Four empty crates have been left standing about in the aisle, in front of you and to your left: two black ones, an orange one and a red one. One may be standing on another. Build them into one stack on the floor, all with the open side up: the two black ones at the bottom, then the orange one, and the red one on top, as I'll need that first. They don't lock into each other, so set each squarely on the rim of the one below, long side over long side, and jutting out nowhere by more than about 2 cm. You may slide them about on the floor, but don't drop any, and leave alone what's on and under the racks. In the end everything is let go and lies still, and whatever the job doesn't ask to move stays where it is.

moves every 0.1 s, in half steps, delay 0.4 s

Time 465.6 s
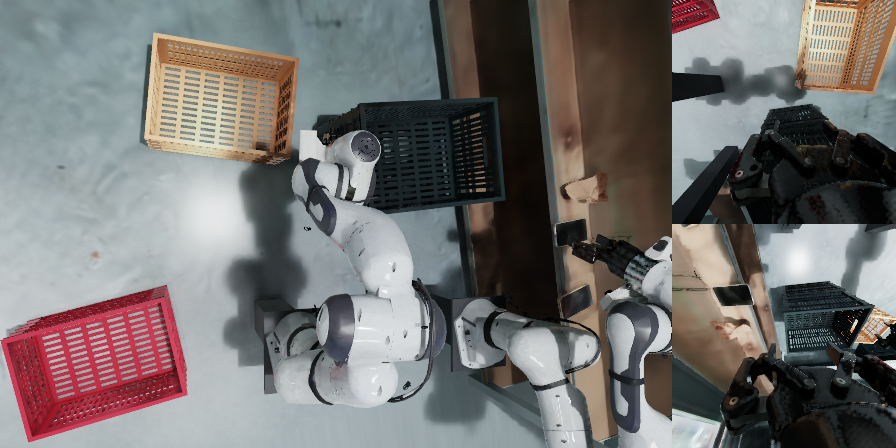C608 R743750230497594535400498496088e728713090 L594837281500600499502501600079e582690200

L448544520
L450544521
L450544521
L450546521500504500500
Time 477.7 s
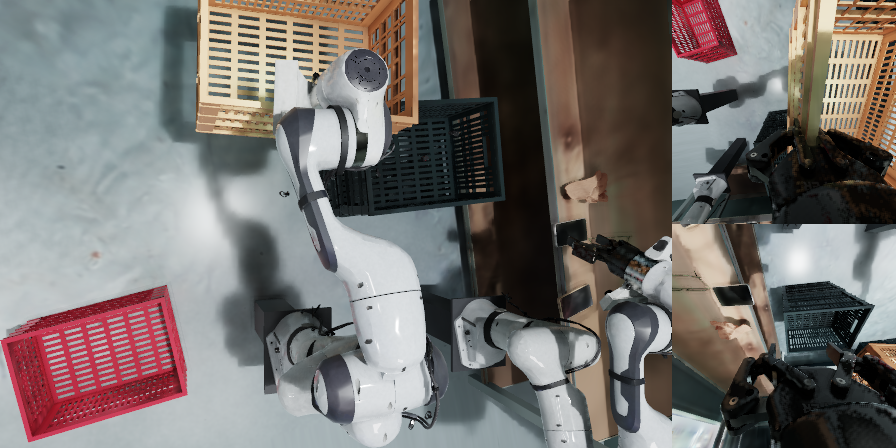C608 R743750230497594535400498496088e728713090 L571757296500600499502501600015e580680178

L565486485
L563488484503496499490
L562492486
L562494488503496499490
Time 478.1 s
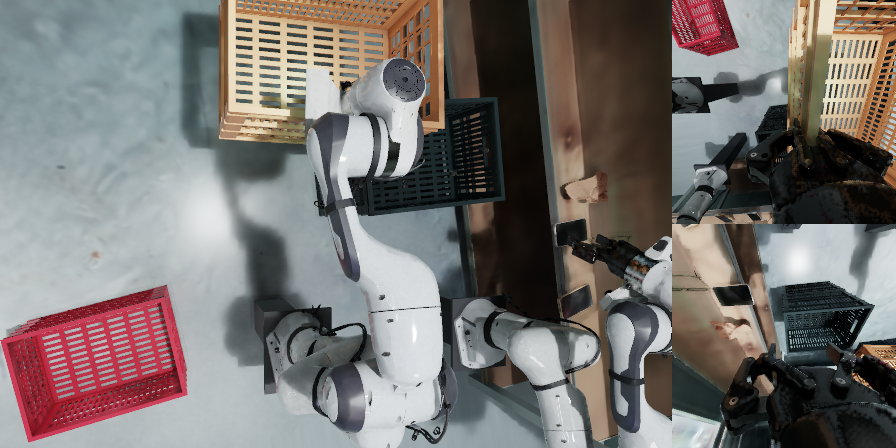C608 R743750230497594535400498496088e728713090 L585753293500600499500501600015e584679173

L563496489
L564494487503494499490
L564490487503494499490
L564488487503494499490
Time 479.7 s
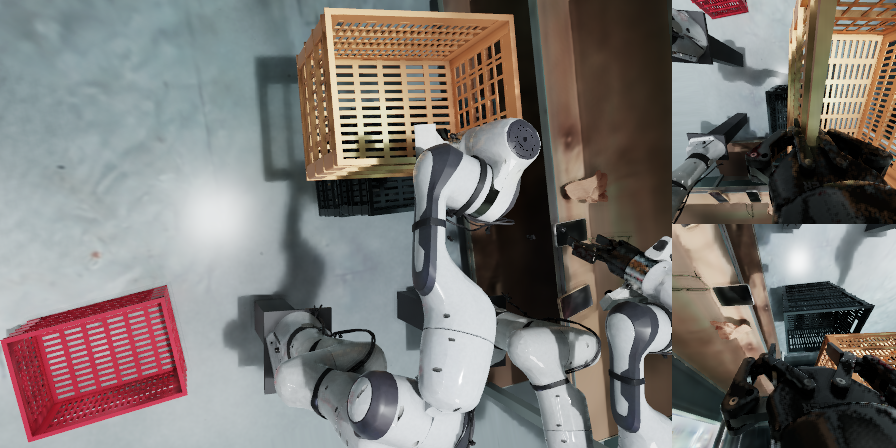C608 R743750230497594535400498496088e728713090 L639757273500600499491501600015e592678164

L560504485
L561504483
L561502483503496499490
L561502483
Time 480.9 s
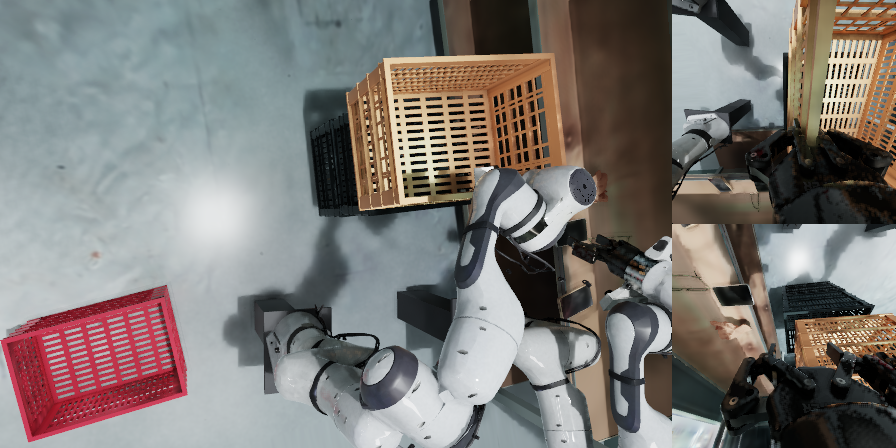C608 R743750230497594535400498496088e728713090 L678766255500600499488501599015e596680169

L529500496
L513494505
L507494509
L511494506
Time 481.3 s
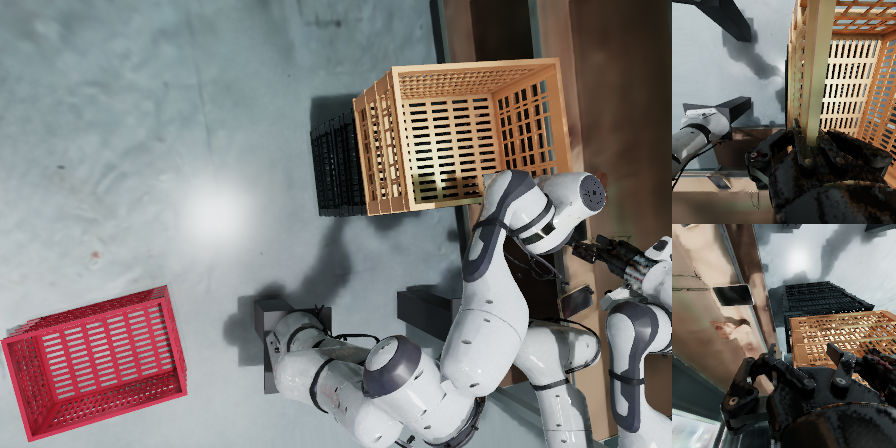C608 R743750230497594535400498496088e728713090 L684767252500600499488501599015e597680172

L515498501
L516498502
L513496505
L511494506
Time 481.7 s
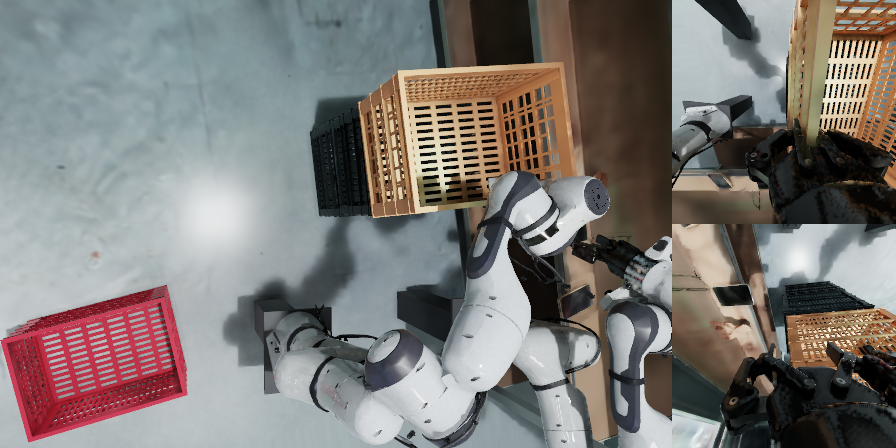C608 R743750230497594535400498496088e728713090 L687768252500600499488501599015e598681174

L506492506
L504492508
L501490509
L501490509
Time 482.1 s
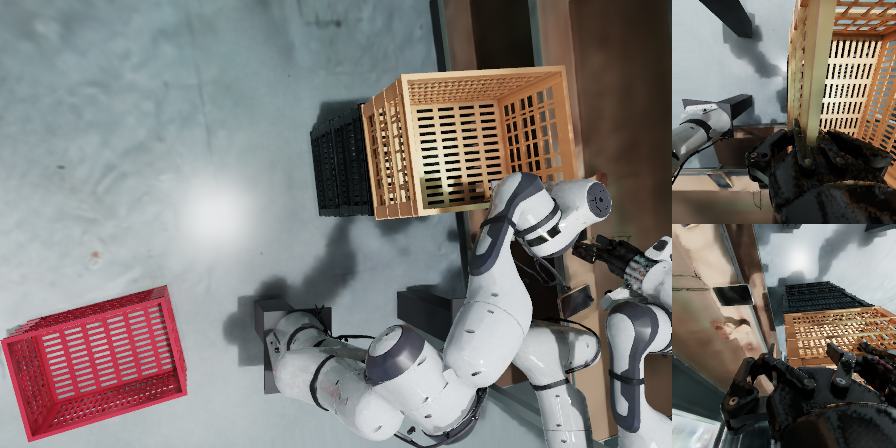C608 R743750230497594535400498496088e728713090 L689769250500600499488501599015e598681175

L501490509
L501492509
L500494506
hold
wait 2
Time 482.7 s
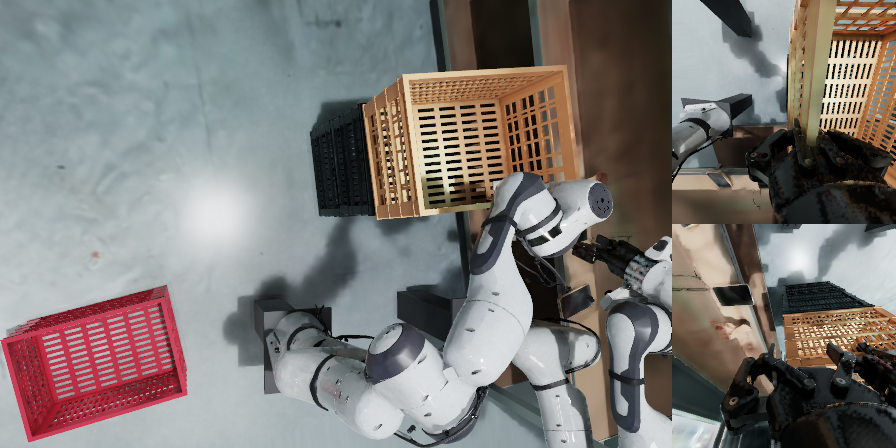C608 R743750230497594535400498496088e728713090 L690769251500600500488500599015e598681176

hold
hold
hold
hold
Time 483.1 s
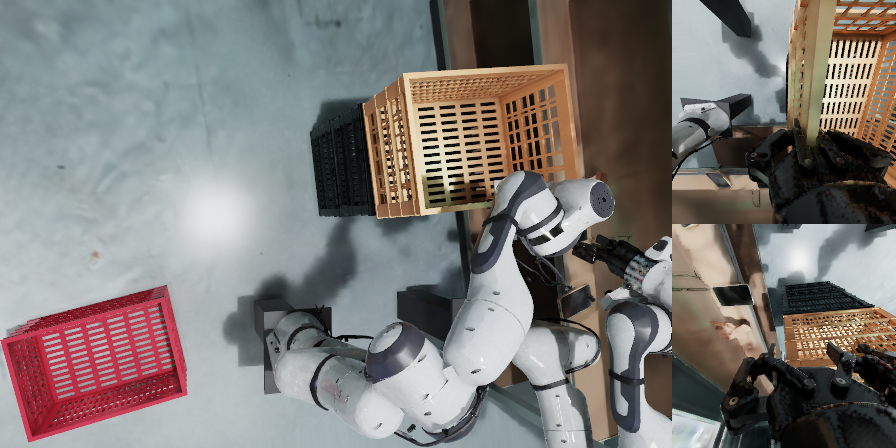C608 R743750230497594535400498496088e728713090 L690769251500600500487500599015e598681176

hold
L499506497
L499512497
L499512497500498500490
L500512500
L499512502
L502512501
L502514501
L502512501
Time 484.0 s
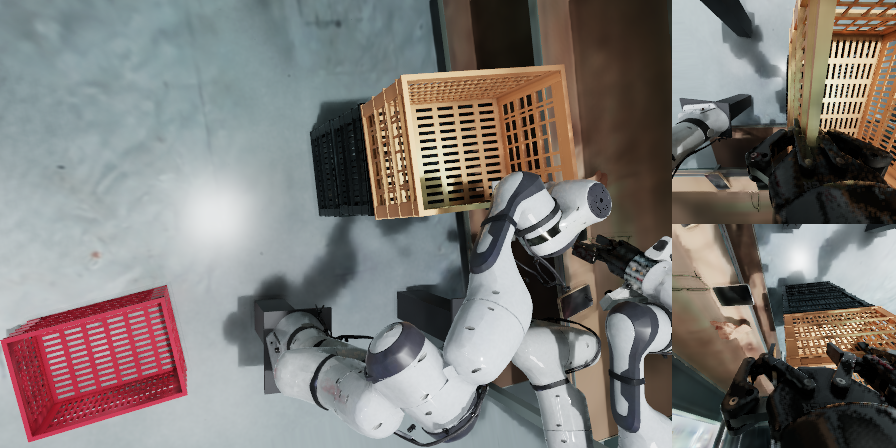C608 R743750230497594535400498496088e728713090 L689770251500600500486500599015e598682176

L500510500
L499512497
L501514496
L501512498
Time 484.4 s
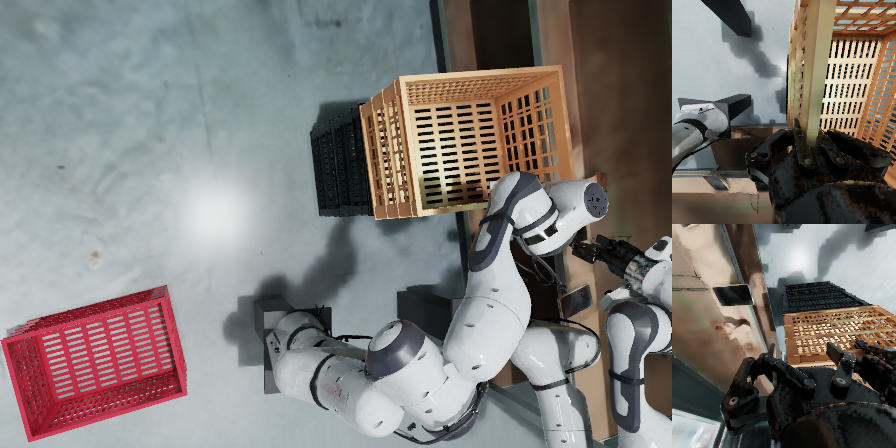C608 R743750230497594535400498496088e728713090 L690773251500600500487500599015e598682177

L500512494
L501514492
L501514492
L501514492
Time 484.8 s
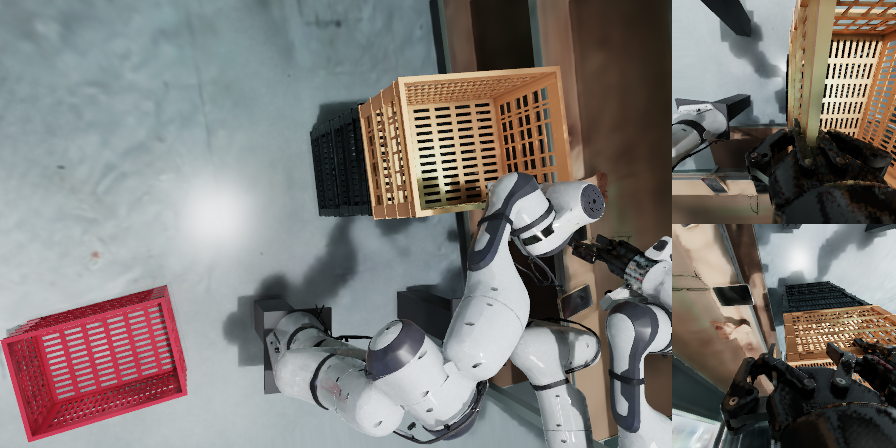C608 R743750230497594535400498496088e728713090 L690775251500600500487500599015e599682177

L499514491
L500514489
L499512491
L498508493
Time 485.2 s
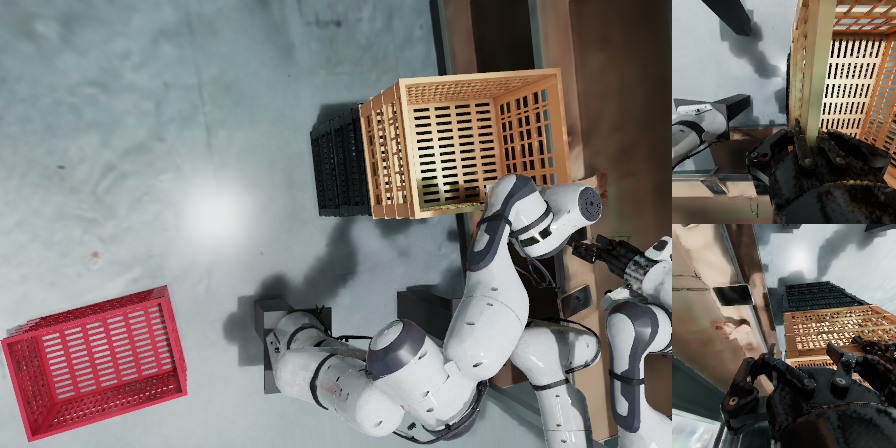C608 R743750230497594535400498496088e728713090 L690776250500600500487500599014e599682177

L498508493
L498508493
L498508493
L498508493
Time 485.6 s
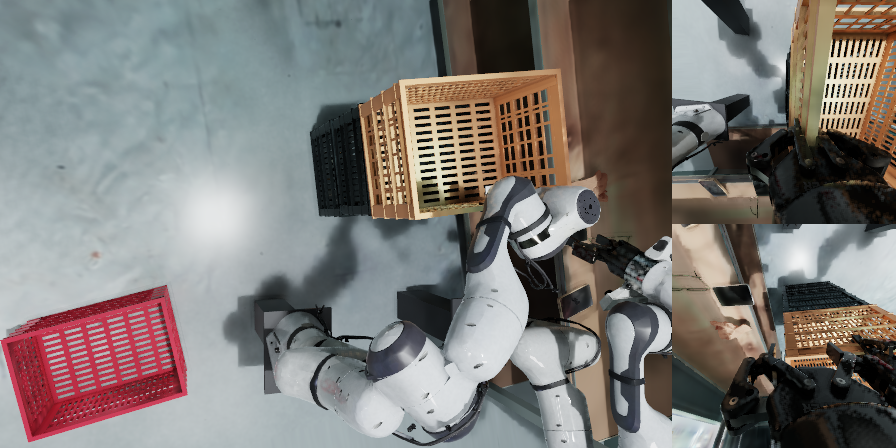C608 R743750230497594535400498496088e728713090 L690777249500600501487499599014e599682176

L498506495
L499504497
L499504497
L499504497
L499504497499500502536
L499504497499500502536
L499502497499500502536
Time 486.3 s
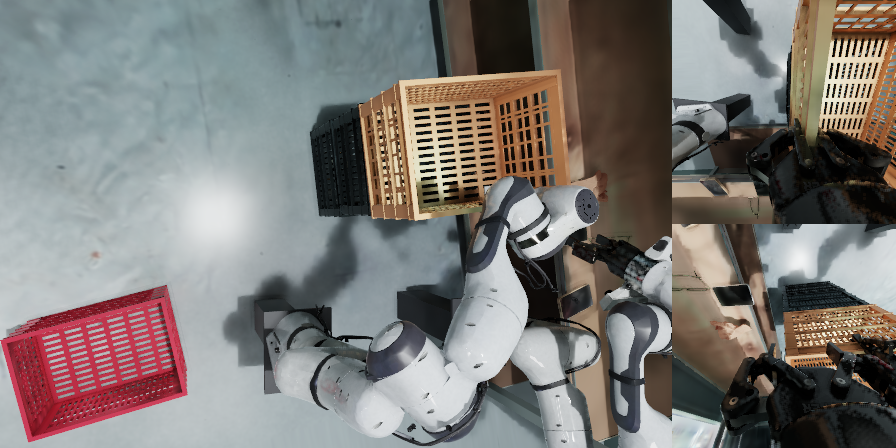C608 R743750230497594535400498496088e728713090 L690777249500600500486500599014e599682176

L502498505501498498527
L501498504501500498518
L499500502500500500510
hold
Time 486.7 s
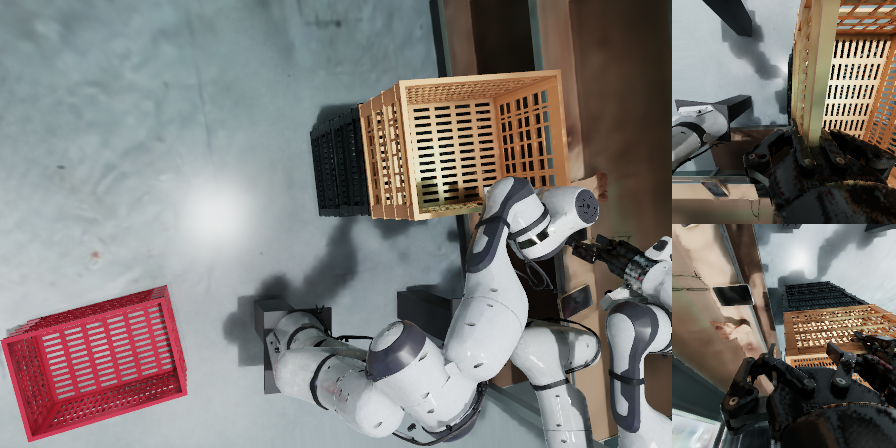C608 R743750230497594535400498496088e728713090 L690778248499600500487500599031e599682176

hold
hold
hold
L500478500
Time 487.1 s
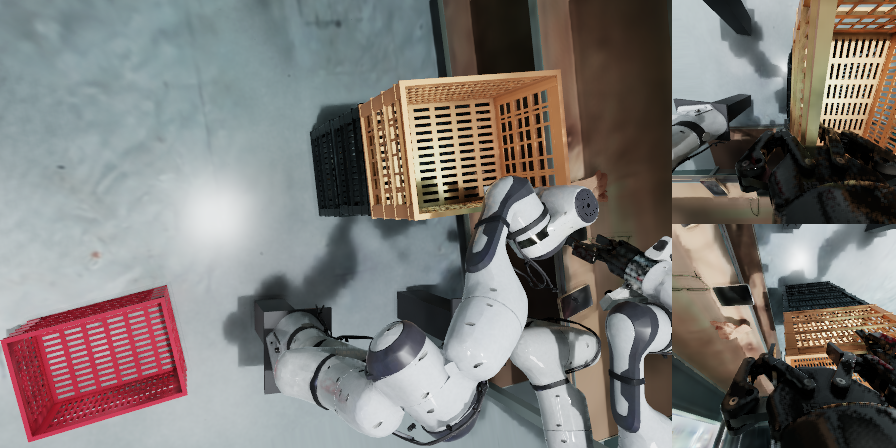C608 R743750230497594535400498496088e728713090 L690778249500600500486500599050e599682176

L500456500
L499424497
L498410495
L481416493500496500500
L465428492498490499500
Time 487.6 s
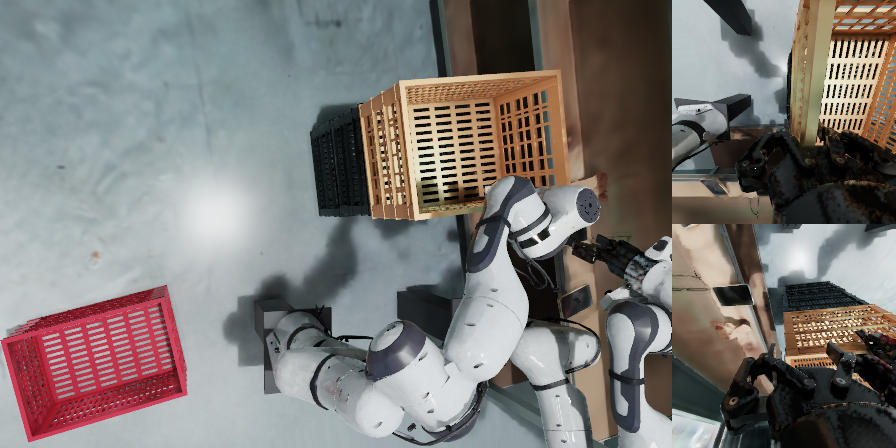C608 R743750230497594535400498496088e728713090 L690774249500600500486500599050e598681175

L445454489498484499504
L437470486501482498500
L435482485501482498500
L435486485501480498500
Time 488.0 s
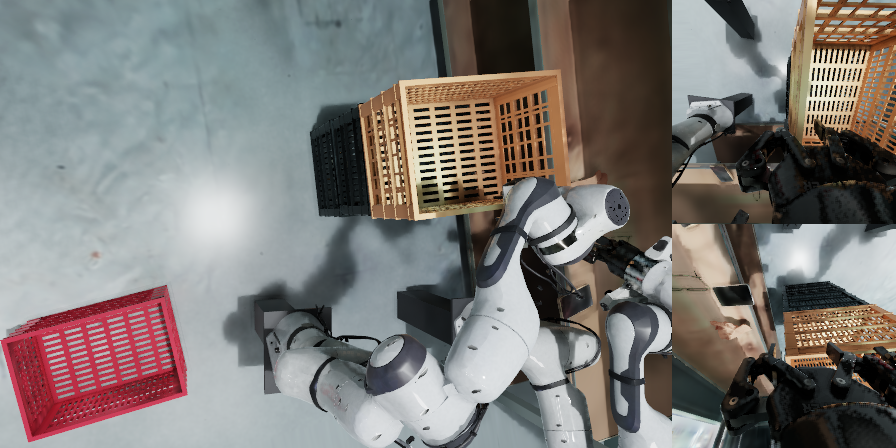C608 R743750230497594535400498496088e728713090 L687757248500600500482500598050e597680168

L433490487501480498500
L433494487501480498500
L431496484501480498507
L431496486500478500507
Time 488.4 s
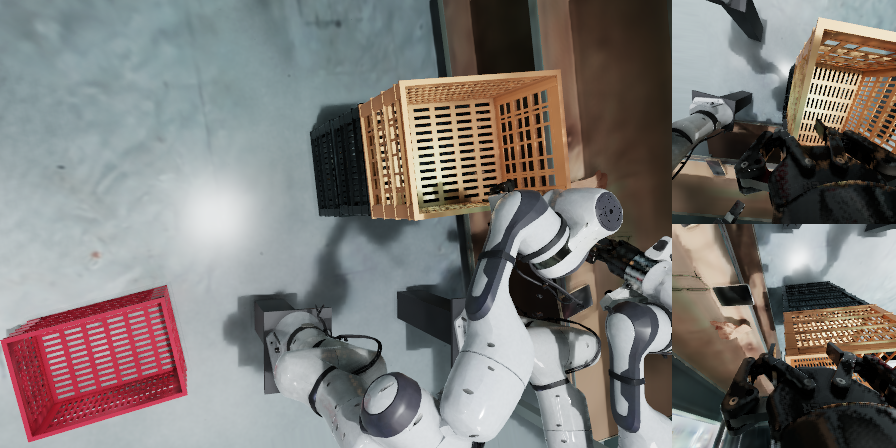C608 R743750230497594535400498496088e728713090 L673751246500600500468500595054e595679155

L432500489501478498506
L434502487501480498500
L431506486501480498500
L431506486501480498500
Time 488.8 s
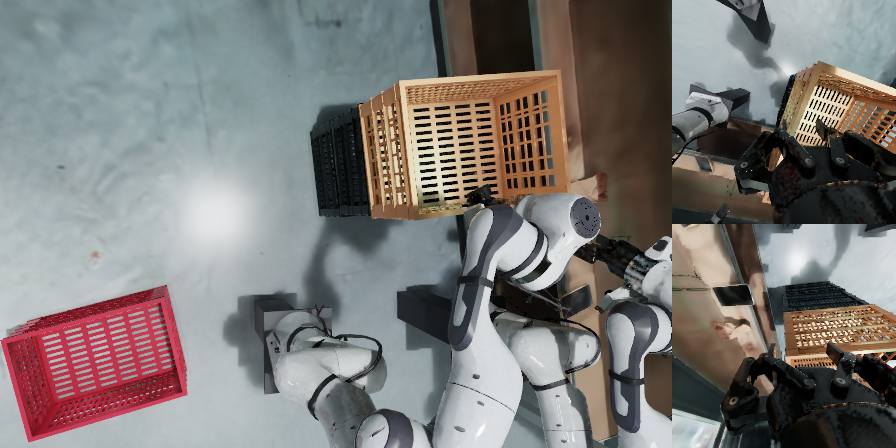C608 R743750230497594535400498496088e728713090 L658750244500600501453500588061e593679143

L433508487501480498506
L433510487500478500507
L434512487500478500505
L434514489501480498500
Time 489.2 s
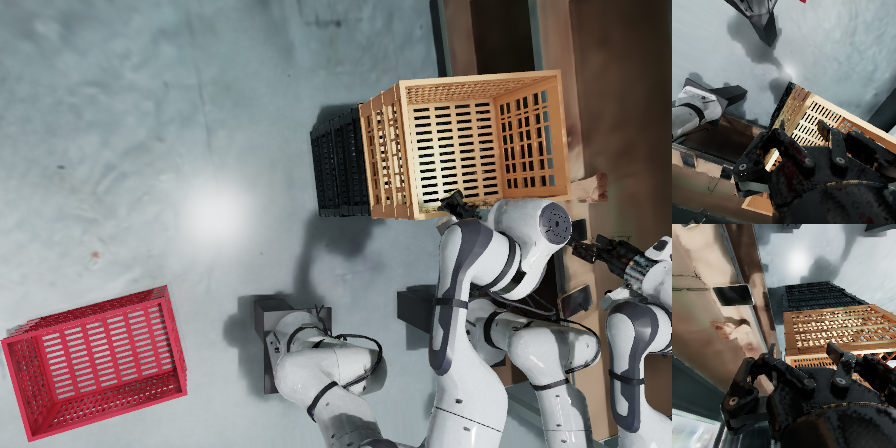C608 R743750230497594535400498496088e728713090 L644750242501600501440500580061e591682133

L432516489501480498500
L434518489503480499500
L436522490503480499507
L436526490503480499507
